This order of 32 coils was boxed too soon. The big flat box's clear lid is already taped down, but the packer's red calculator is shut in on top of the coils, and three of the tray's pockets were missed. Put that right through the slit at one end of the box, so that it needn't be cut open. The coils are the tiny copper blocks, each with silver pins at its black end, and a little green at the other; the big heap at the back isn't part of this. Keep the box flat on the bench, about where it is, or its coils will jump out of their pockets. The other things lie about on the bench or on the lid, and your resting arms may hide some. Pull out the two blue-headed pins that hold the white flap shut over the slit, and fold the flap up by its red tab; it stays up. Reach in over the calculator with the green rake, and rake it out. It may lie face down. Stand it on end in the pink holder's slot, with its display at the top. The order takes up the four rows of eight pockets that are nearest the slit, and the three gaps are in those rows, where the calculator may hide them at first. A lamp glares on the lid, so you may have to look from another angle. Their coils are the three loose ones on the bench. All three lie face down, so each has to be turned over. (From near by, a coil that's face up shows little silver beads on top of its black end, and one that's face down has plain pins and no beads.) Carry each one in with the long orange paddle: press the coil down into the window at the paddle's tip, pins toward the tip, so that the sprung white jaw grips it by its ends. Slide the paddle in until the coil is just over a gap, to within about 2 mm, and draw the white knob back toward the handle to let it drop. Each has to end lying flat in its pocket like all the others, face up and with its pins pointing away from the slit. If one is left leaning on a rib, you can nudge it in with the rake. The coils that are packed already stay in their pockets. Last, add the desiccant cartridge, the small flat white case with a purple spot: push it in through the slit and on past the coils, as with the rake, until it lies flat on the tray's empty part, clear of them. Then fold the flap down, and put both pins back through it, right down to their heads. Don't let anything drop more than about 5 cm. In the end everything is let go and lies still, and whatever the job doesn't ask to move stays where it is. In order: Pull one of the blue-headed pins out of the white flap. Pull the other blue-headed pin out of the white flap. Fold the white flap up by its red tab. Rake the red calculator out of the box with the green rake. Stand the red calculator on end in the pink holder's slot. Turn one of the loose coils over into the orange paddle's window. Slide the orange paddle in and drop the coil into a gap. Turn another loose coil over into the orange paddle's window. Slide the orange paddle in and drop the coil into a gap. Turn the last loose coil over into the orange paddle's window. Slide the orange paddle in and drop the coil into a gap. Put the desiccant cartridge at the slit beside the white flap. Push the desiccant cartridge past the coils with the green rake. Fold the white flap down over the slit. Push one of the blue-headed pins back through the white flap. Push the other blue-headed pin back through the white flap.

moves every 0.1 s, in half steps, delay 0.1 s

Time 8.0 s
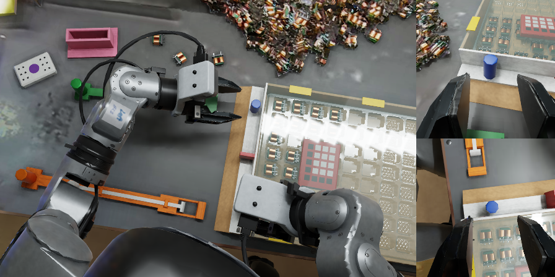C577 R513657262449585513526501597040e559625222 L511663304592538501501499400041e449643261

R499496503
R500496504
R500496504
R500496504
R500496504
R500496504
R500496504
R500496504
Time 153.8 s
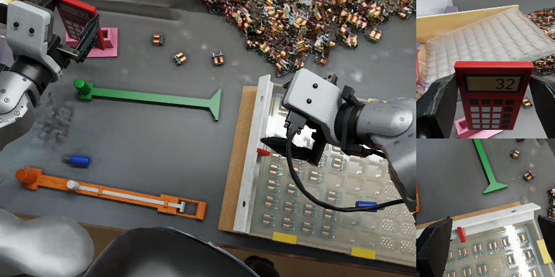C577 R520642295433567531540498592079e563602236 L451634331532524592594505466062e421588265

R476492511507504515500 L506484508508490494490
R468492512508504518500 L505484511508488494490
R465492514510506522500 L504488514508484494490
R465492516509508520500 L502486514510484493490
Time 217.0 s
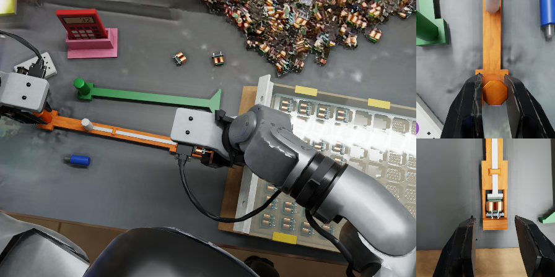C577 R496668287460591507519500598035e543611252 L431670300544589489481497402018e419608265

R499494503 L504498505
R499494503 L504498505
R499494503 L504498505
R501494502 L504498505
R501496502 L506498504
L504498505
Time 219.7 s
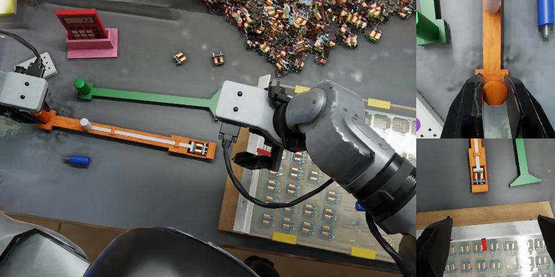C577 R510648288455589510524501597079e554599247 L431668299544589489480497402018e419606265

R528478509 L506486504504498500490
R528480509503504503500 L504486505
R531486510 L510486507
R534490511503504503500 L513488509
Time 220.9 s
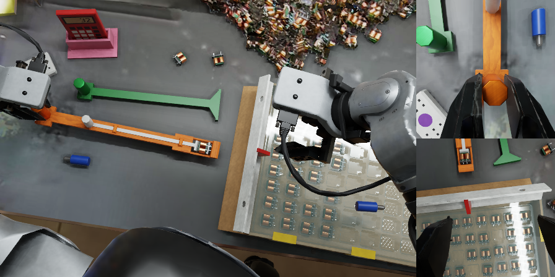C577 R525643291451586513527502596079e560597241 L433663300542590490480498402018e419599265

R537516509503504501500 L510500508
R533512509 L510500508
R534516507503502501500 L510502508
R534516507 L510502507
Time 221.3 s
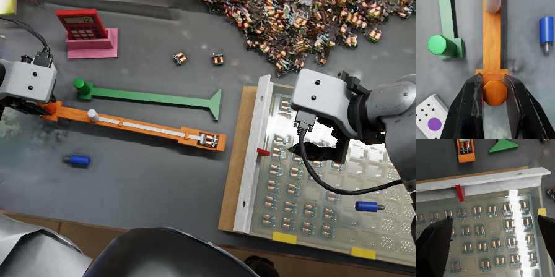C577 R530646292450585513529502596079e561600240 L436663302543590491481499402018e419599266

R531520506503504501500 L510502507
R528526505 L510500507
R524530504 L512500508
R524528504501502502500 L512502508
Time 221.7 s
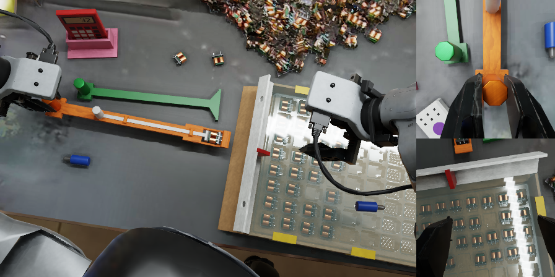C577 R535650293449585515531501595079e561602239 L437663303543590491481499402018e419600266

R523530503 L512502508
R525532502500504500500 L510500508
R525530502 L510500507
R518522501 L518500511
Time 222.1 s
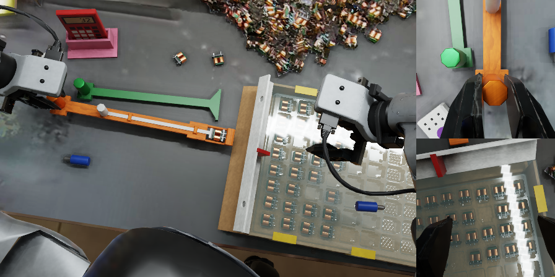C577 R538654293448584517532501595079e560605240 L439663304542590491481499402018e419601267

R511512499 L525500517
R505506498 L525500515
R503506497 L525502511
R503506497 L528502509
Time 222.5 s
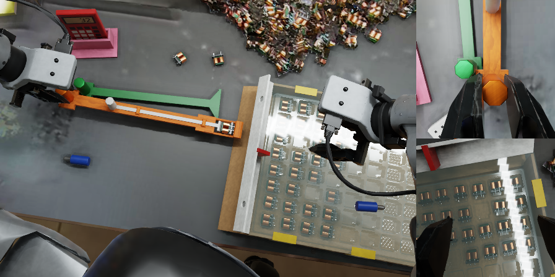C577 R540656294448584517533501594079e559606240 L442663307543590491482499402018e420602268

R503506497 L526500508
R503506497 L526500504
R503506497 L529498502
R503506497 L528496503
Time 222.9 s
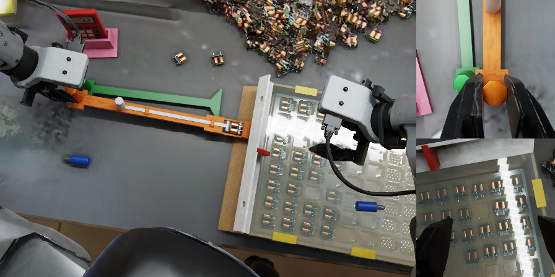C577 R540656294448584517533501594079e559606240 L446664307542590490482498402018e420603268

R503506497 L528496503
R503504497 L531496501
R503504497 L528496503
R502504499 L529494502
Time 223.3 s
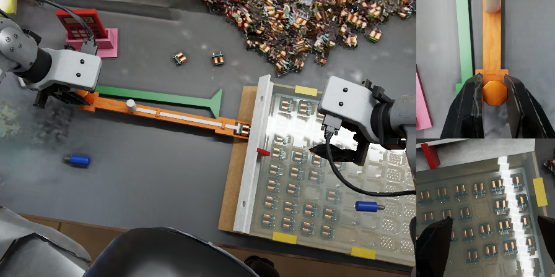C577 R540656294449584517533501594079e559606240 L451664306542590490482497402018e421603269

R502504499 L532494503
R502504499 L529494500
R501502497 L529494502
L533496500
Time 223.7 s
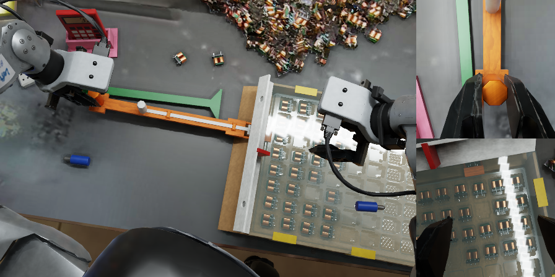C577 R540656294449584517533501595079e559606240 L455664305542590490482497402018e421603269

L529494502
L529496500
L531496501
L529496502
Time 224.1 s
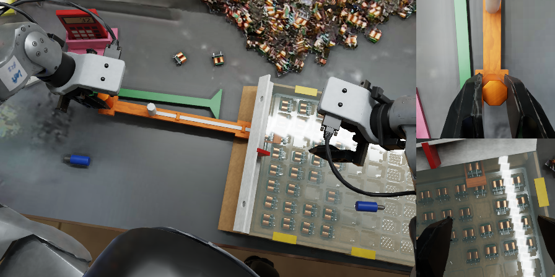C577 R540656293449584517533501595079e559606240 L459664305542590490482497402018e421603269

L529496500
L527496501
L529494502
L523496503
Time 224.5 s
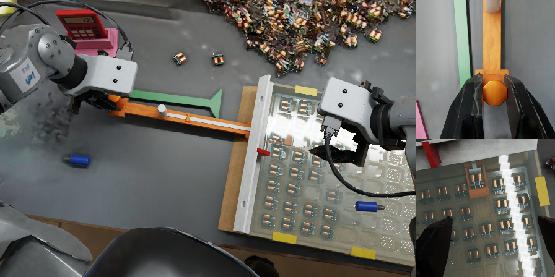C577 R540656293449584517533501595079e559606240 L463664304542590490482497402018e422604270

L523496503
L521494503
L524494504
L522494505
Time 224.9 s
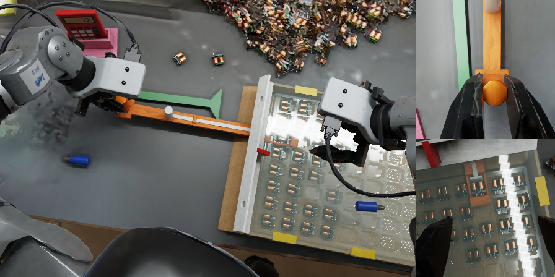C577 R540656293449584517533501594079e560606240 L466664303542590490482497402018e422605271

L521494503
L517494503
L518494505
L518494505
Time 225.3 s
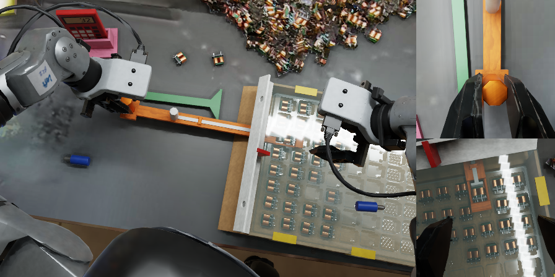C577 R540656293449584517533501594079e560606240 L468664303542590490482497402018e423606271

L520494504
L520494504
L522494505505502498490
L518494505
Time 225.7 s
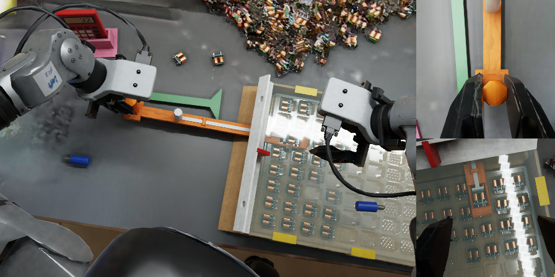C577 R540656293449584517533501594079e560606240 L469664302542590490482497402018e423607272

L518496505
L518496505
L520498506505504496490
L516496506505504496490
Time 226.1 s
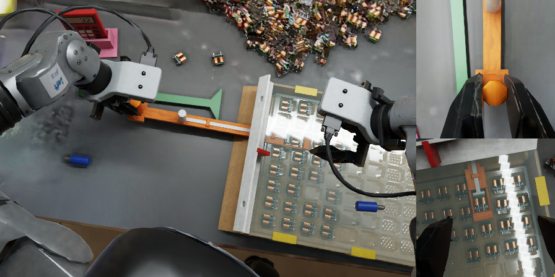C577 R540656293449584517533501594079e560606240 L471665302542590490482497402018e424608272

L514494507
L510492508
L510492508
L510492508
L510492508
L508494507
L510492508
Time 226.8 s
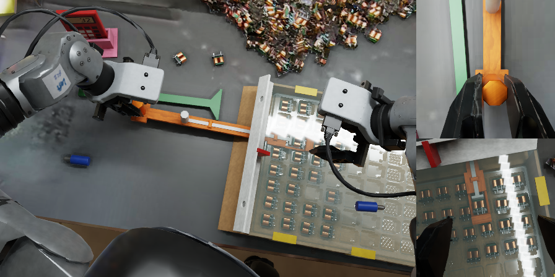C577 R540656293449584517533501594079e560606240 L472665302542590489481497402018e424609273

L508494507
L507494506
L505494506
L504494505
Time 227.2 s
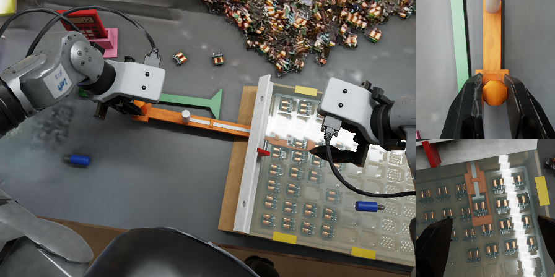C577 R540656293449584517533501594079e560606240 L472665302542590490481498402018e424609273

L504494505
L505494506
L504494505
L504494505
L505494506
L504494505
L504494505
L508496507
L509500509
L507500510
L503500507
L505496506
L507494506
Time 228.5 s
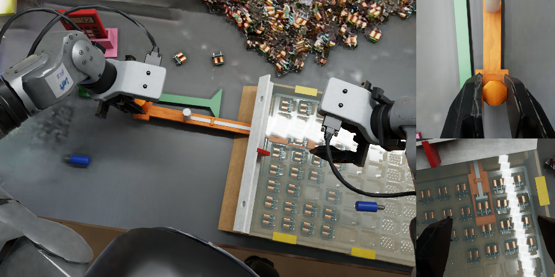C577 R540656293449584517533501594079e560606240 L473665303543590490482498402018e425610273

L507494506
L504496505
L504496505
L506496504
L504496505
L504496505
L506496504
L506496504
L506496504
L506494504
R492492501502500504460 L506494504
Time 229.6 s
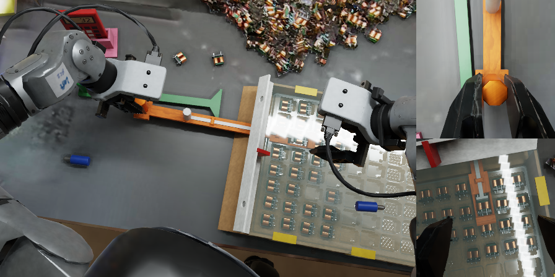C577 R540656293449584517533501594079e560606240 L473665303542590490482498402018e425610273

R482486504502500504460 L506496504
R474480505502500505460 L506494504
R468474508503500507461 L505496502
R469468510503498507473 L505496502
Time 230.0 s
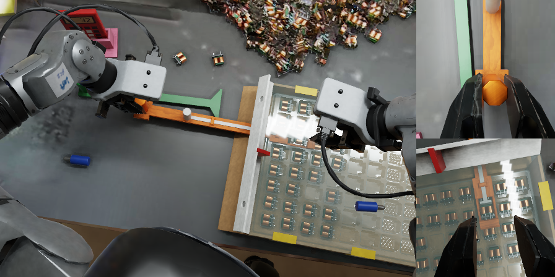C577 R538655293448584516532502595025e560606240 L473665303542590490482498402018e425610273

R477474508502498505490 L505494502
R475480507502500505500 L505494502
R468480508503500507500 L505496502
R463478510503500507500 L503496503
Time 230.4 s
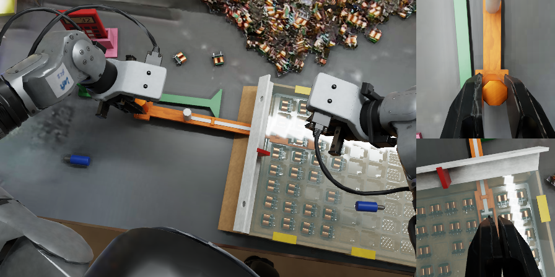C577 R534653293446583516532503595003e560605240 L473665303542590490481498402018e425610273

R463476510505498506500 L503496503
R460476509505498506500 L505496502
R468482508503498507500 L503496503
R467484509503498507500 L503496503
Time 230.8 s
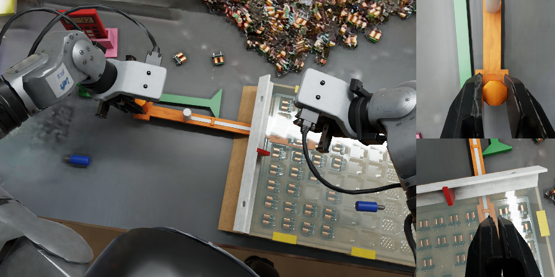C577 R529650294444581517532502595003e559604240 L473665303542590490481498402018e425610273

R463486510503498507500 L504496500
R460484509503498507500 L503496503
R458484510503498507500 L503496501
R458484508503498507500 L503496501
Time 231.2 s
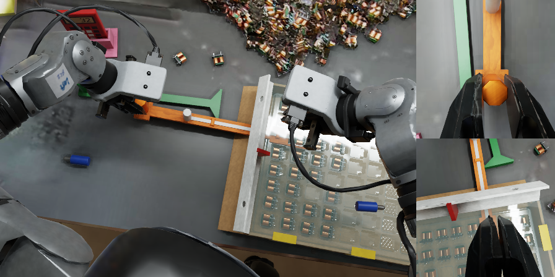C577 R525649295442580517532502595003e559604242 L473665303543590490481498402018e425610273

R468486508504498505500 L503496503
R468488508505498506500 L503494503
R462490508503498507500 L503496503
R456492509503498507500 L503496503
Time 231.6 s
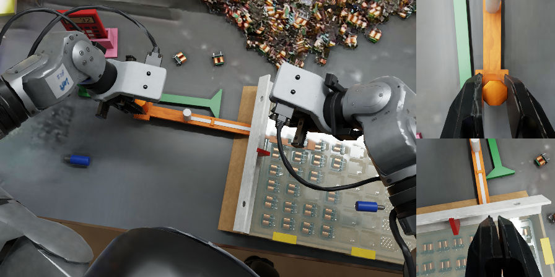C577 R520649296441578518531502595003e557605243 L473665303543590491481499402018e425610273

R458494508503498507500 L503496503
R459492507503498507500 L503496501
R469492505503498507500 L503496501
R469496505503498507500 L503496501
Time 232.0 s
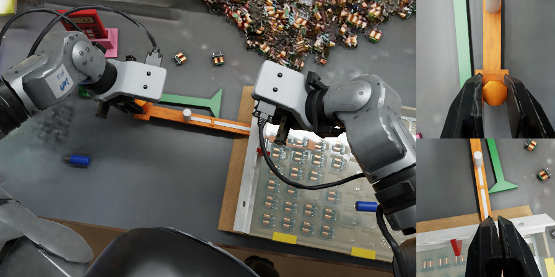C577 R514649297439577518531502595003e555606244 L473665303543590491481499402018e425610273

R465500505503498507500 L503496501
R459504506501498508500 L503496501
R461504507501498508500 L503496501
R461506507501500508500 L503496503
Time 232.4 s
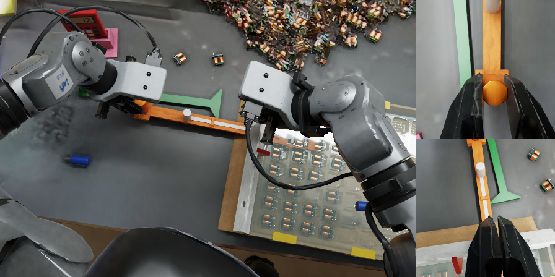C577 R509650297437575519529501596003e554607246 L473665303543590491481499402018e425610273

R474502505502500505500 L503496503
R474504505502500505500 L503496503
R473508503501500508500e484522503 L503496503
R469512503501498508500e482526504 L503496503
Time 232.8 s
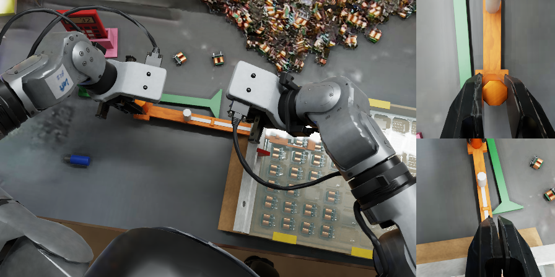C577 R505652298435573519530502596003e552609247 L473665303542590491481499402018e425610273

R475510507504500505500 L503496503
R478506510 L503496503
R476508506502498505500 L503496503
R480506505 L502496504
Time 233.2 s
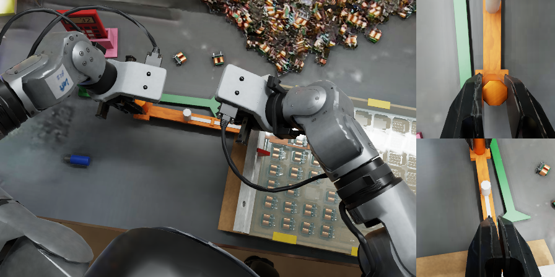C577 R501654298433571519530502596003e549613247 L473665303542590491481499402018e425610273

R484508503 L503498501
R484508503
R483510501503498503500
R486510502
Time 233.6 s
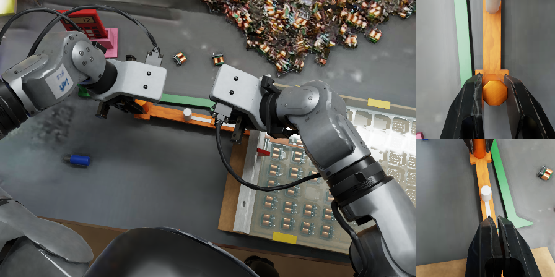C577 R499656299431570519529502596003e548614248 L473665303543590491481499402018e425609273

R485508500
R485508500502498504500
R487508500
R485508500
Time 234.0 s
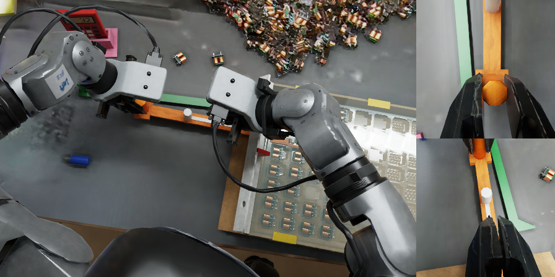C577 R498658299431569520530502596003e547615248 L473665303543590491481499402018e425609273

R485506500
R485508500502496504500
R487508500
R487508500
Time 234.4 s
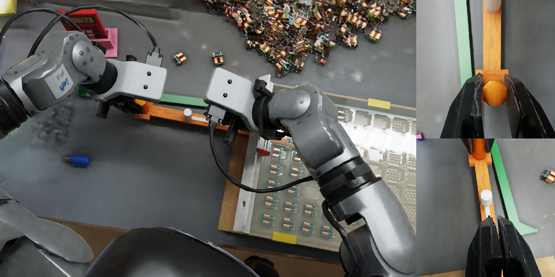C577 R496659300430569520530502596003e545616248 L473665303543590491481499402018e425609273

R486508498
R484508499
R486506498
R488502499
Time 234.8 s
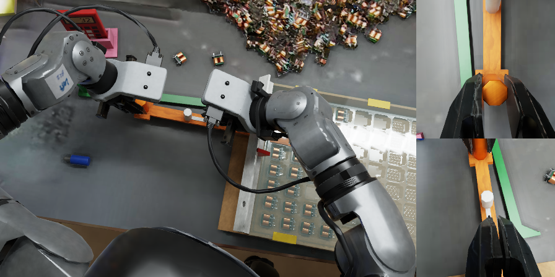C577 R495661300430568520529502596003e544617248 L473665303543590491481499402018e425609273

R490500498
R490500498
R490500498
R490500498
R490500498
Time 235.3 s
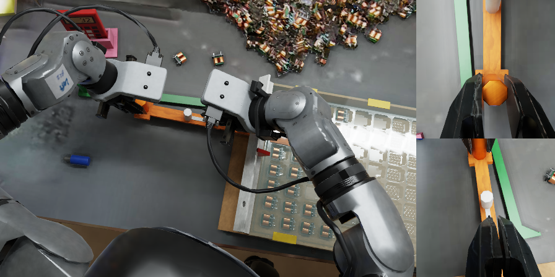C577 R495661300430568520529502596003e544617248 L473665303543590491481499402018e425609273

R490500498
R489500496
R489498496
R489498496
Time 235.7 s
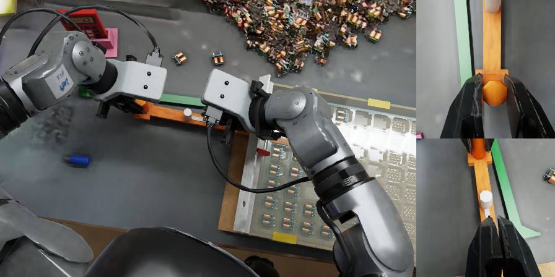C577 R495661300430568520529502596003e544618248 L473665303543590491481499402018e425609273

R489498496
R492500497
R490498498
R492498497
R492500497
R493500499
R495500498
R495500498
R495500498
R495498498
R495498498
R495500498
R495500498
R495500498
R495500498
R495498498
R490506498
R485512496
R486516498
R488512499
R489508501
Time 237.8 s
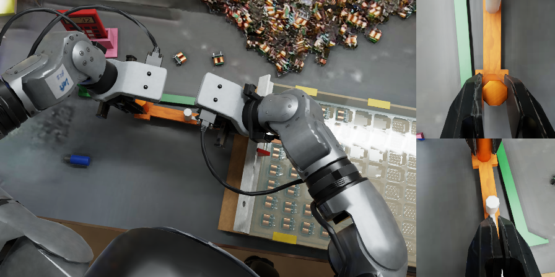C577 R493663299429568519528502596003e543618248 L473665303543590491481499402018e425609273

R485506500
R483504501
R485502500
R489500501
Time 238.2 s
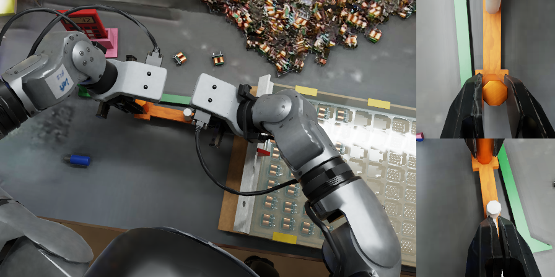C577 R491664299429568520529502596003e541619249 L473665303543590491481499402018e425609273

R493500499
R491498500
R493498499
R493498499
R493498499
R493498499
R493498499
R493498499
R493498499
